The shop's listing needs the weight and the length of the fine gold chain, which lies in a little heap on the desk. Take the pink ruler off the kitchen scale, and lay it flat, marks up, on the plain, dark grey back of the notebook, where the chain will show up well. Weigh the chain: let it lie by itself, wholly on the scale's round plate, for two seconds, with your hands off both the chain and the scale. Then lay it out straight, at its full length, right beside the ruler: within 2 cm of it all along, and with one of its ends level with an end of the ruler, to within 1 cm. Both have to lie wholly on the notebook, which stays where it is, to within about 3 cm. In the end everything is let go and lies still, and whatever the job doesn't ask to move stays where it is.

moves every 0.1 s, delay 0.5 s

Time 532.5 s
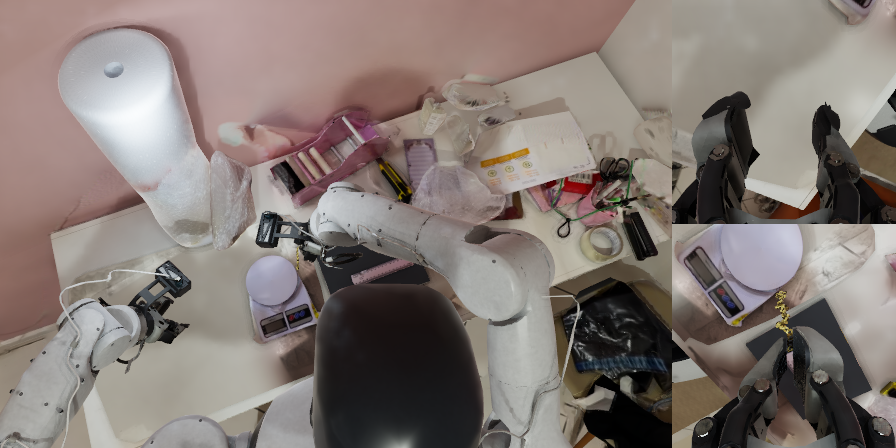C569 R482772337464593507516499599004e558671295 L420773299524593529576500435045e386689209

R473526501
R472526501
R475527499
R477528498e483542498
R486528488e495534502
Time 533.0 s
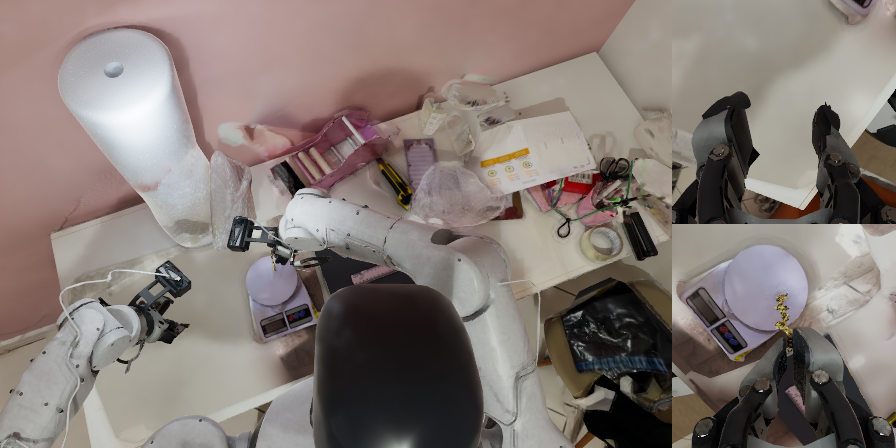C569 R468781339464593507516499599004e549685298 L420773299524593529576500435045e386689209

R490527476
R504526478498500498500
R516527485498500495500
R525527494498500494500e514518506
R526524498498500494500e515521506
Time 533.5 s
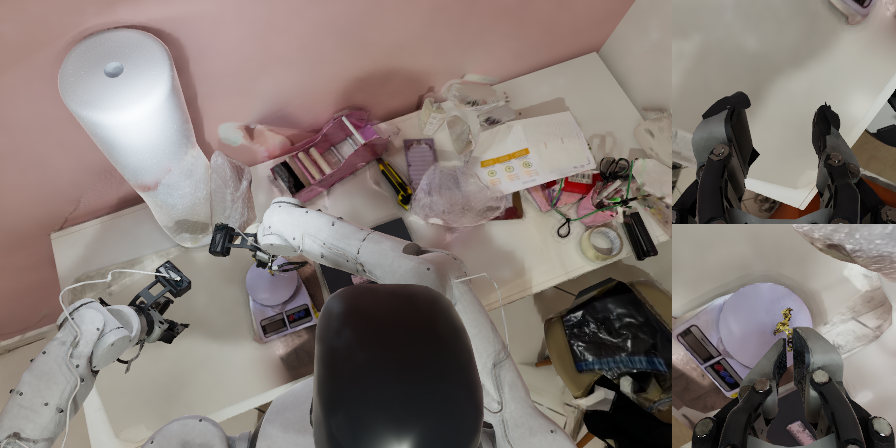C569 R456794338464593508516498599004e542701298 L420773299524593529576500435045e386689209

R515515497497502497500
R511511497498501498500
R513511499499500498500
R516511500499500497500
R513509499e512512503
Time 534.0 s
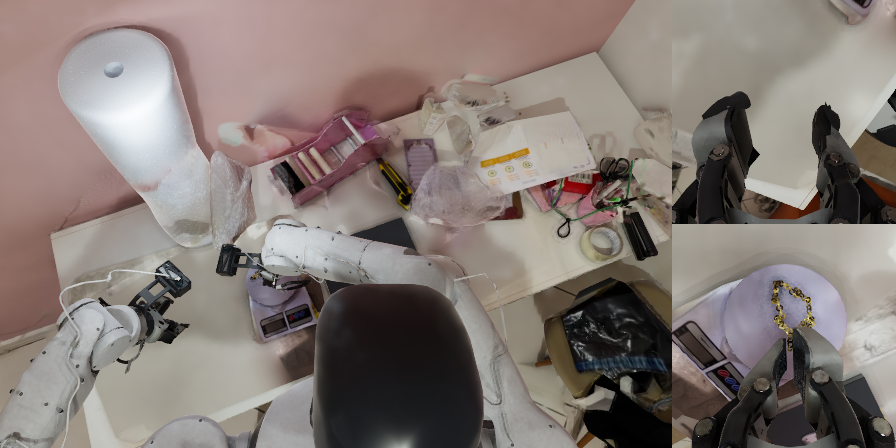C569 R464806333471595506515498599004e544708300 L420773299524593529576500435045e386689209

R508506499e511512503
R505504497
R505503498
R508503500
R508503500
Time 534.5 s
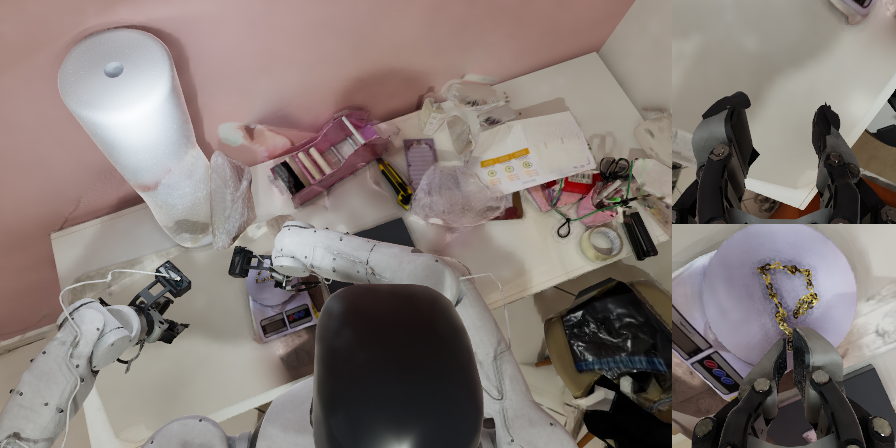C569 R470811333475597506515498599004e547711301 L420773299524593529576500435045e386689209

R509504500e511507502
R508503500e510508502
R503502498
hold
hold
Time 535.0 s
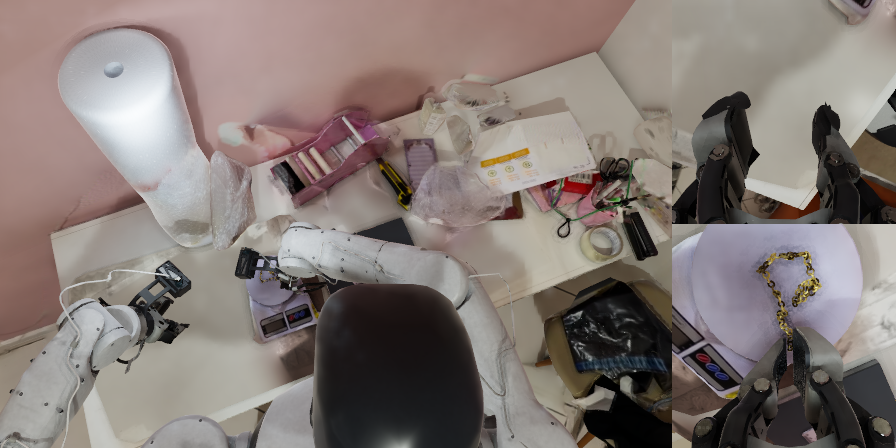C569 R472813332474597504516500599004e551714302 L420773299524593529576500435045e386689209

hold
hold
hold
hold
hold
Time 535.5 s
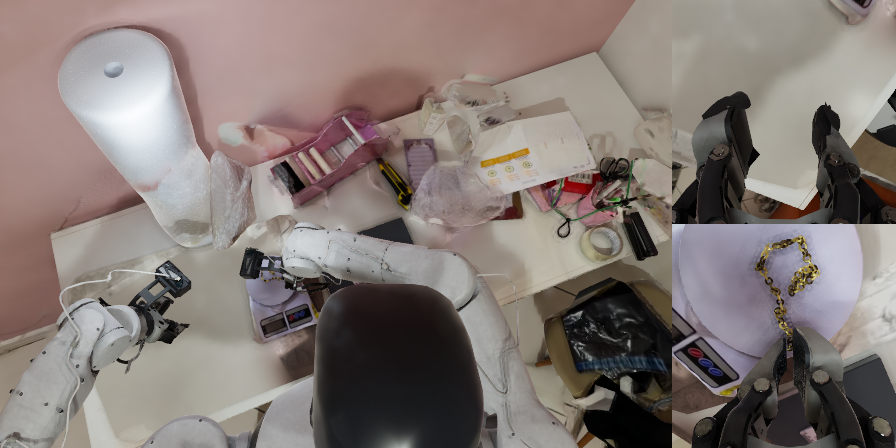C569 R474814333475597504516500599004e553715303 L420773299524593529576500435045e386689209

hold
hold
R500500500500500500522
R500500500500500500522
R500500500500500500515
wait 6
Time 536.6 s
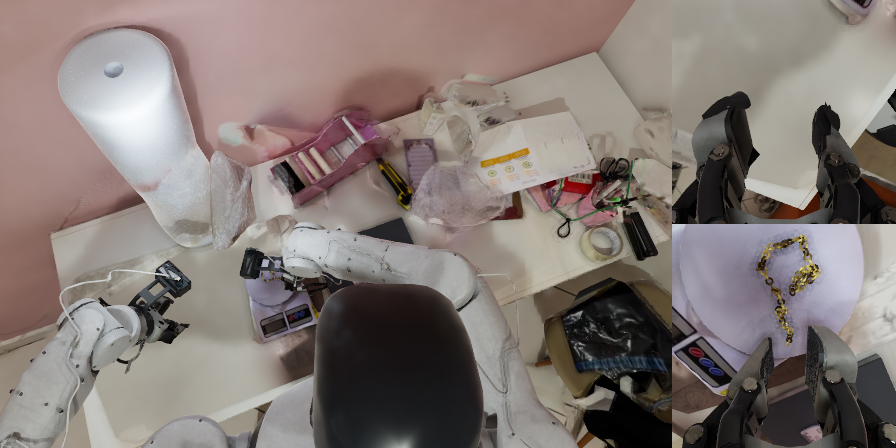C569 R474814333475597504516500599025e554715303 L420773299524593529576500435045e386689209

R497490500
R493480501
R486478503
R481483503
R486491501e491505497
R494497500e498505499
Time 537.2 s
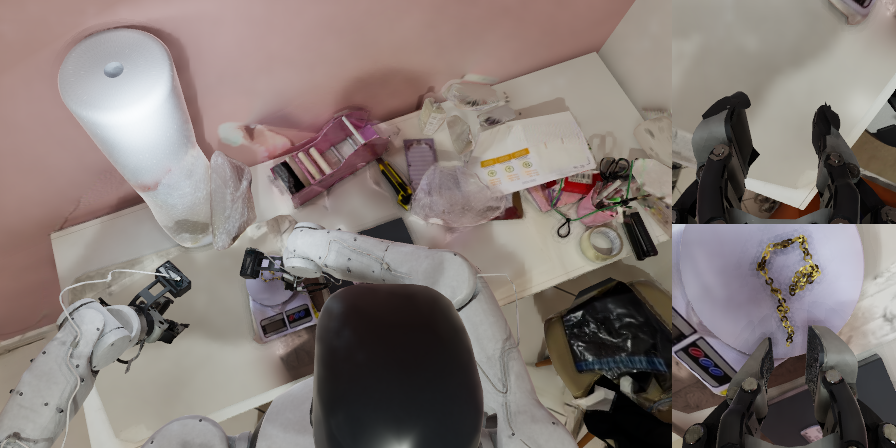C569 R474813332475597504516500599025e553715303 L420773299524593529576500435045e386689209

R499501498
hold
hold
hold
hold
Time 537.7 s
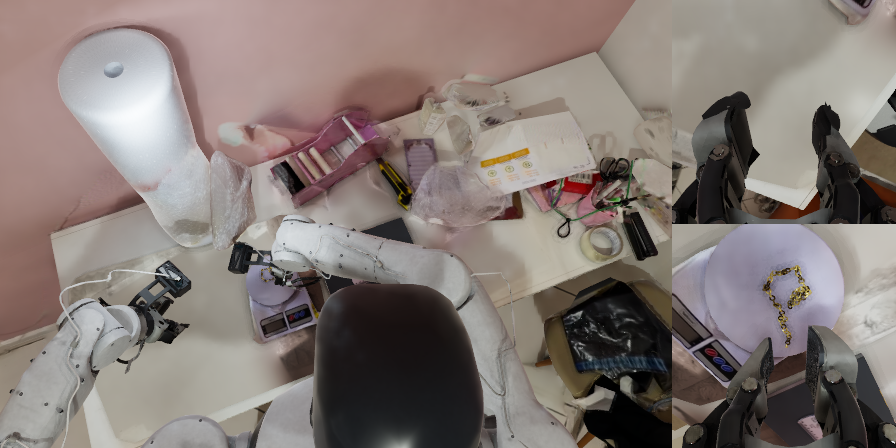C569 R469806333475597504516500599025e550713302 L420773299524593529576500435045e386689209

hold
hold
hold
hold
hold
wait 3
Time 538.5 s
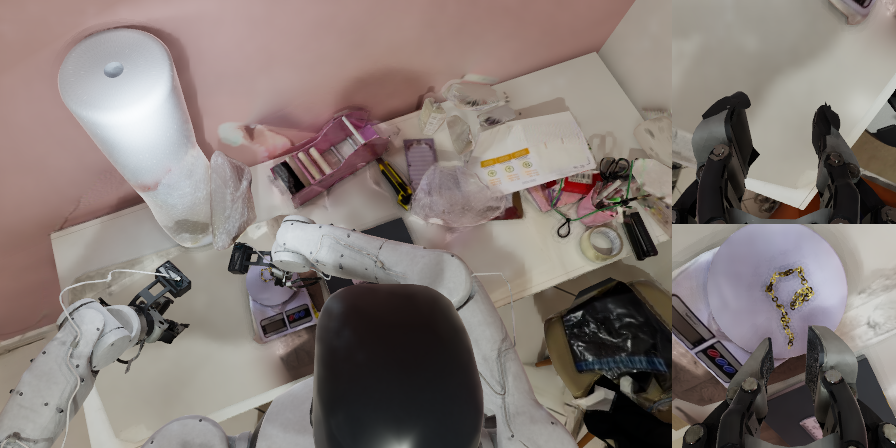C569 R469806333474597504516500599025e551714302 L420773299524593529576500435045e386689209

hold
hold
hold
hold
hold
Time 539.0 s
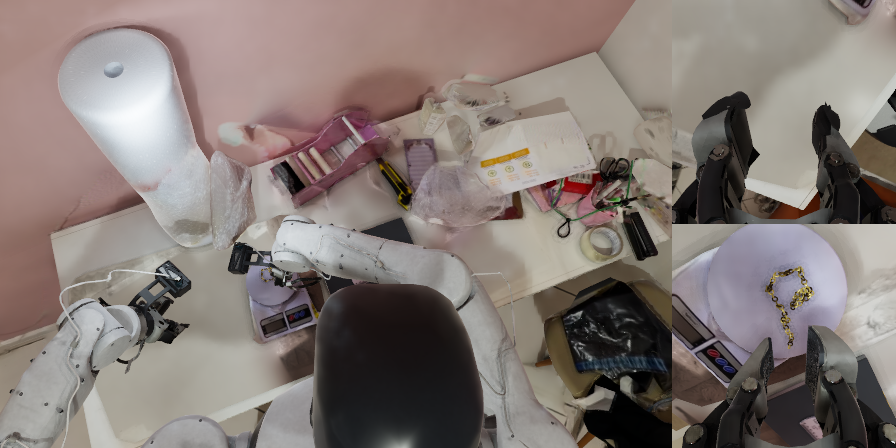C569 R469806333474597504516500599025e551714302 L420773299524593529576500435045e386689209

hold
hold
hold
hold
hold
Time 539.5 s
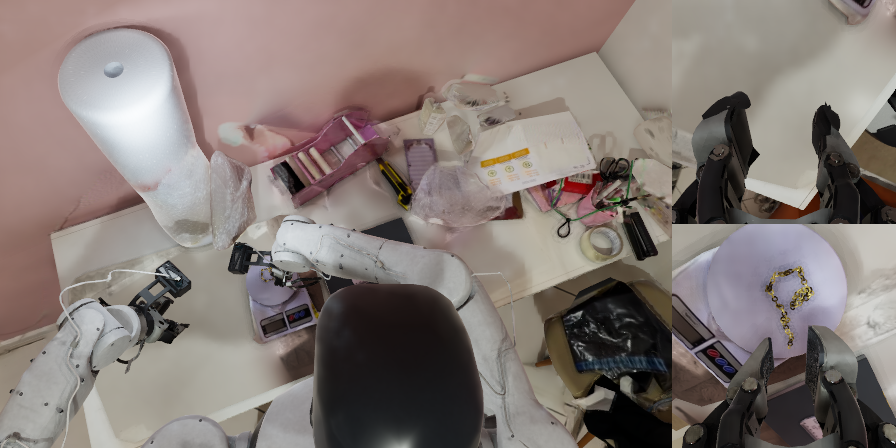C569 R469806333475597504516500599025e551714302 L420773299524593529576500435045e386689209

hold
hold
hold
R502502500500501500491
R504504500500503500491
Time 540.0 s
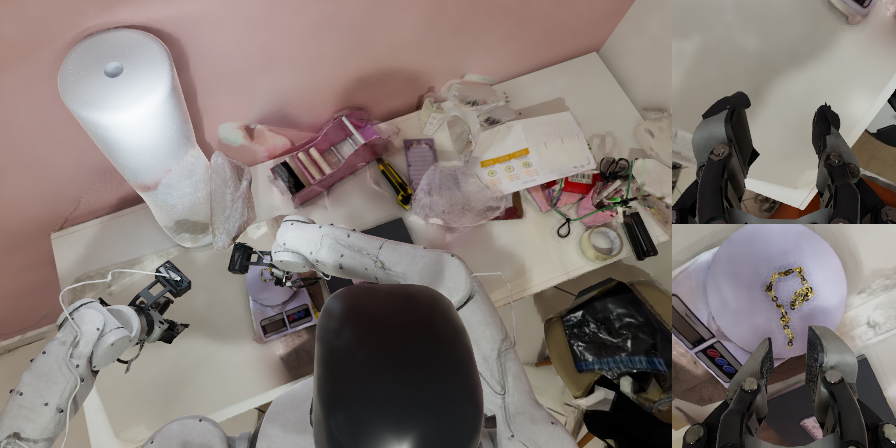C569 R469806333475597504516500599025e551714302 L420773299524593529576500435045e386689209

R504504500500503500494
R504505498500502500500
R504506498500503500500
R504505499
R504505499499502500500e506509500
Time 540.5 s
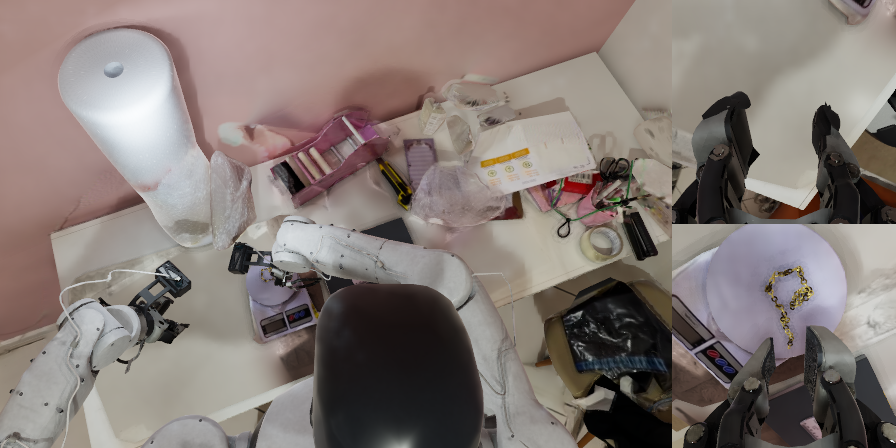C569 R470807334475597505518499598018e551714302 L420773299524593529576500435045e386689209

R505505499499503500500e507511501
R503504497499503500500
R502504497500503500500
R503505498500503500500
R503504499
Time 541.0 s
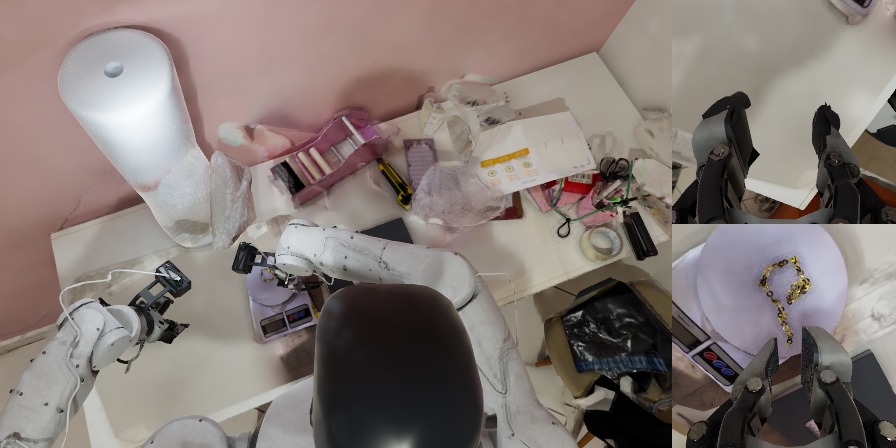C569 R472809334475597507522499598017e553715303 L420773299524593529576500435045e386689209

R503505499500502500500
R504506499500503500500
R504506498
R502506499e503509499
R500507500e502511498
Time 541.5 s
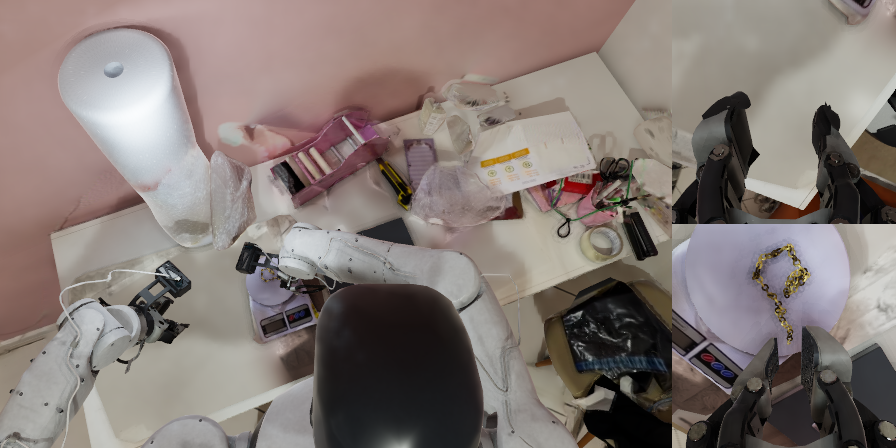C569 R473811333476597507527499596017e555718303 L420773299524593529576500435045e386689209

R499506499
R500504499
R499503499
R499503500
R500503500
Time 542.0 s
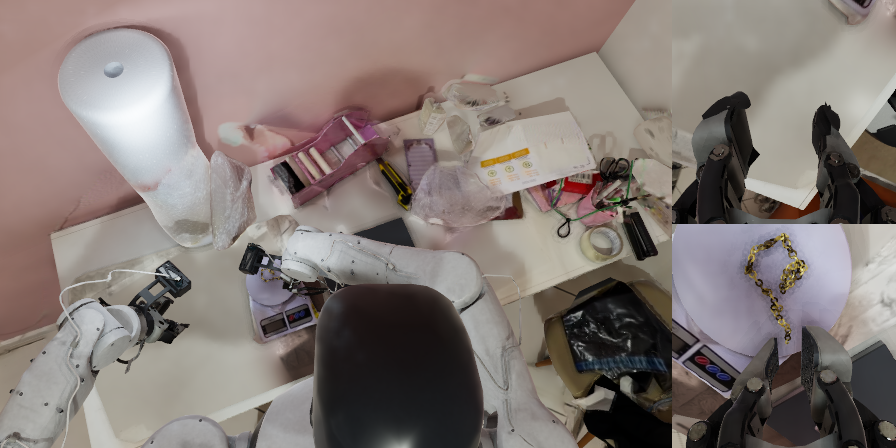C569 R474814333476597509529499596017e556720303 L420773299524593529576500435045e386689209

R499503499
R499503499
R499504499
R499504499
R500500500
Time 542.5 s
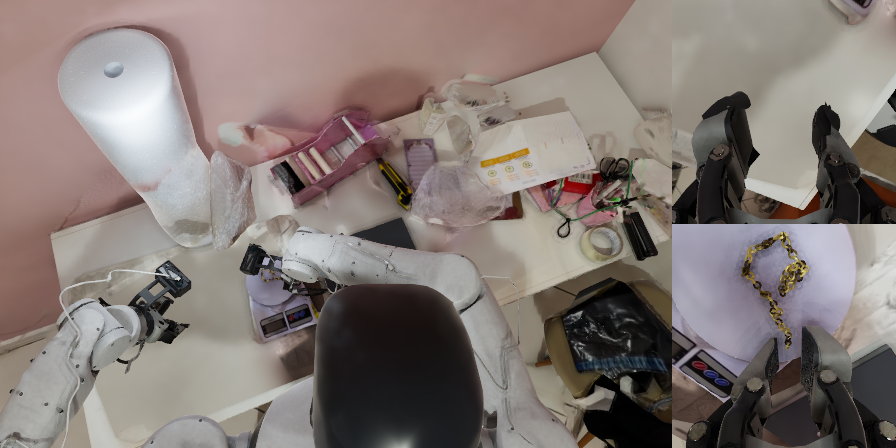C569 R475815333476597508530499595017e556722302 L420773299524593529576500435045e386689209

R500500500
hold
hold
hold
hold
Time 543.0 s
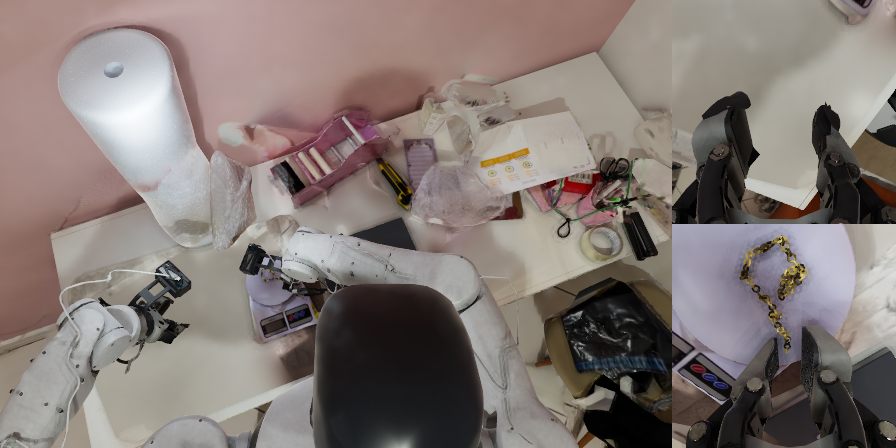C569 R474816333475597508530499595017e556722302 L420773299524593529576500435045e386689209

R499501499500500500495
R499501499500500500495
R500501500500500500495
R501501500500500500495
R501501501500500500495
R501501501500500500495
R501501501500501500495
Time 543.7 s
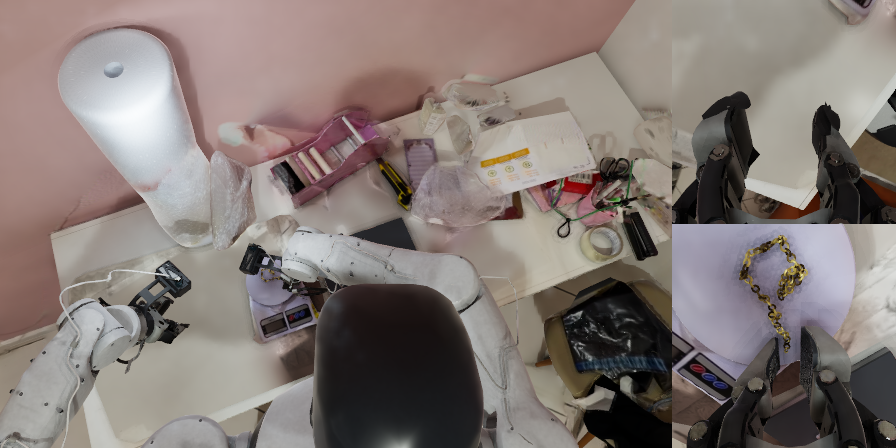C569 R474816333476597508529499596013e556722302 L420773299524593529576500435045e386689209

hold
hold
hold
R500501500500500500508
hold
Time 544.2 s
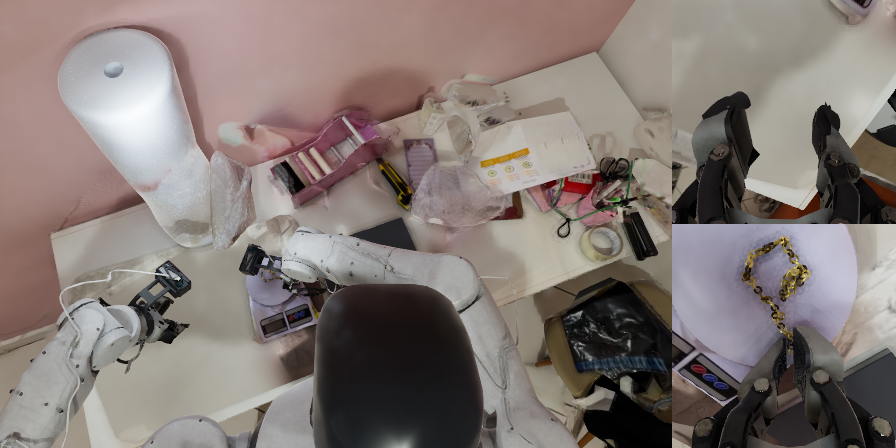C569 R474816333476597508530499596004e556722302 L420773299524593529576500435045e386689209

hold
hold
hold
hold
R502489498500494500500
R503477496500489500500
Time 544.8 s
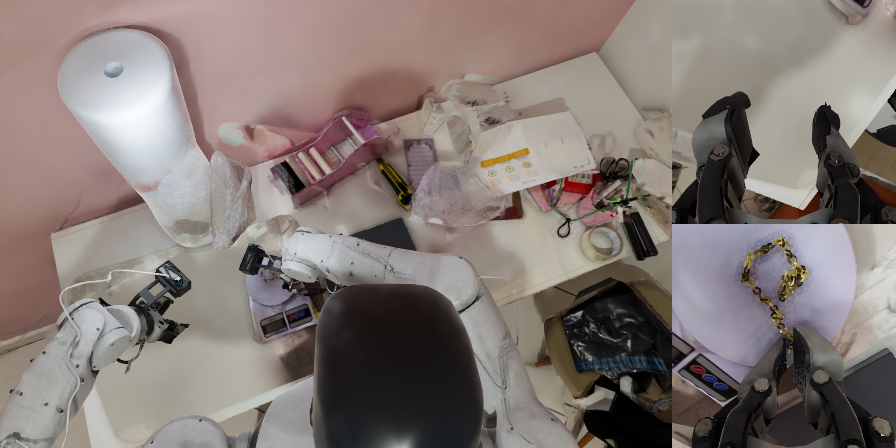C569 R474816333476597508530499595004e556721302 L420773299524593529576500435045e386689209

R504462497501485500500
R504455496501482501500
R504451496501480501500
R504452497501480500500e514480504
R505453497501481500500e514483502
R506455496500481501500
R511462498500481501500
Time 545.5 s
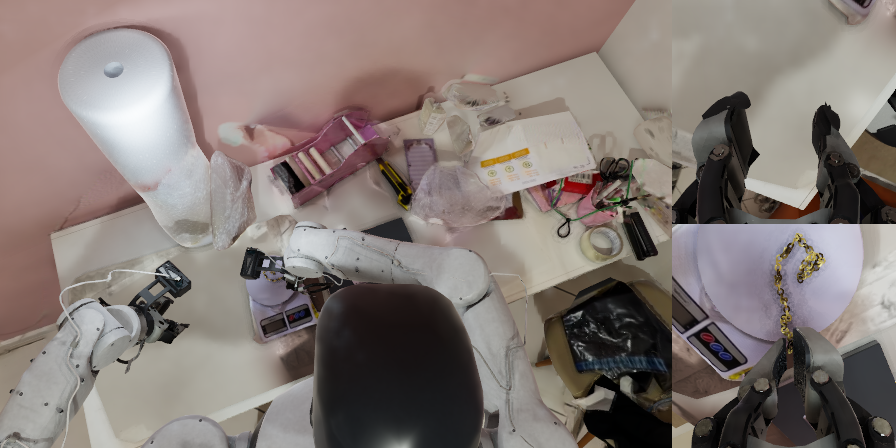C569 R476804330475597502509500600004e560715304 L420773299524593529576500435045e386689209

R515470501500482501500
R525485504500490501500
R532495507
R531500506
R530506507e527508498
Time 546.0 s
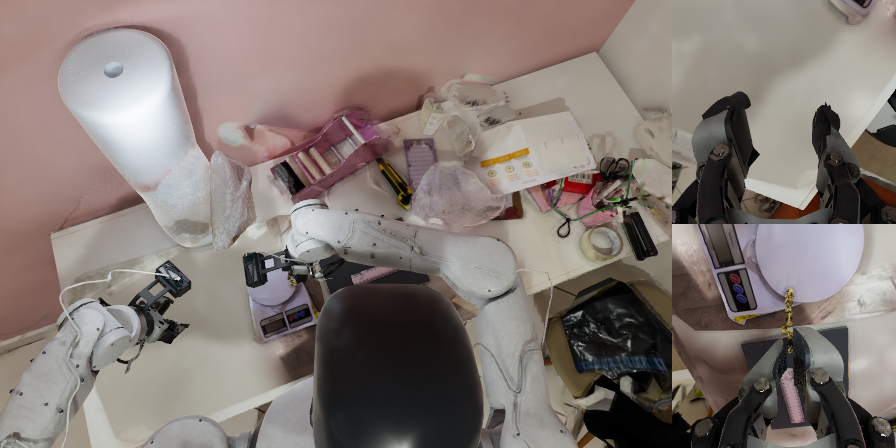C569 R480784328476597493472500596004e568706306 L420773299524593529576500435045e386689209

R530511508e526512498
R528513506
R526514507
R527517509
R527517509
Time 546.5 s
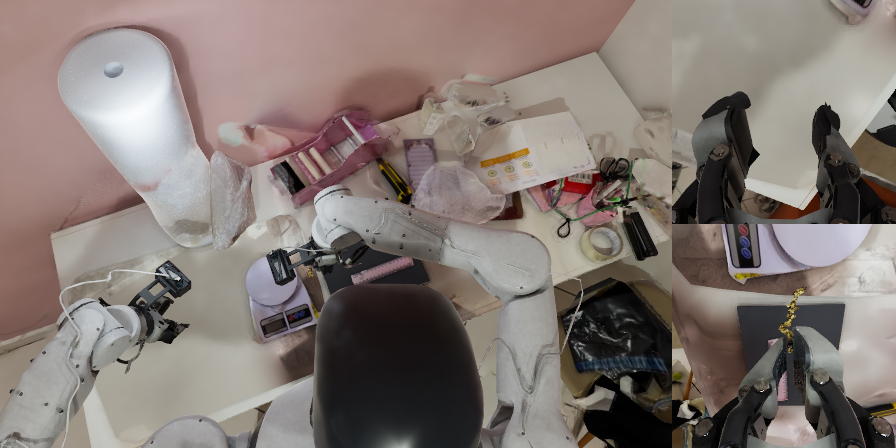C569 R495781331476597491464500593004e579704306 L420773299524593529576500435045e386689209

R525519508
R526521509
R525521508
R525521508
R525523508
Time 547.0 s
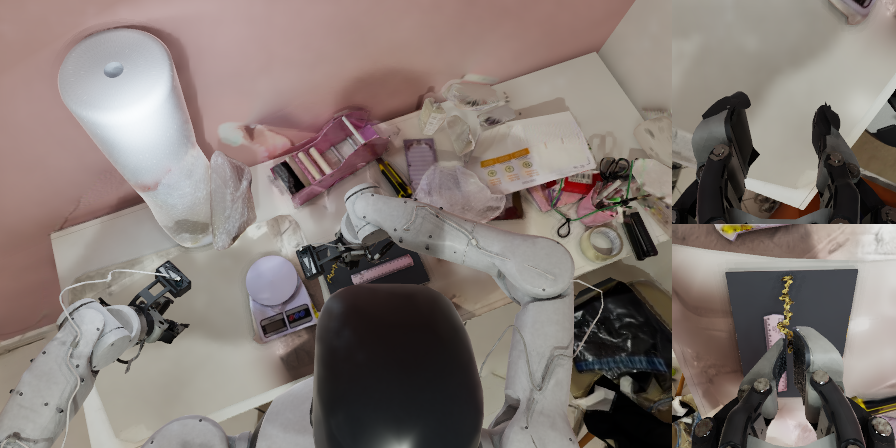C569 R509789336476597491464500593004e589709305 L420773299524593529576500435045e386689209

R524522508
R524521508
R525522509
R523521509
R523520509e503502498
